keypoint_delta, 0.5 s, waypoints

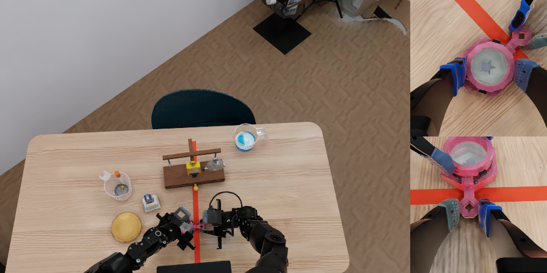R -22 1283 278, -79 61 0, 0 0 100, 22. L -84 1261 274, 37 83 42, 75 0 -66, 52. Camera 1299, -1 90 44, 100 1 0

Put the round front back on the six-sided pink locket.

R499500500501501521501501477 L500513498470499530530499476
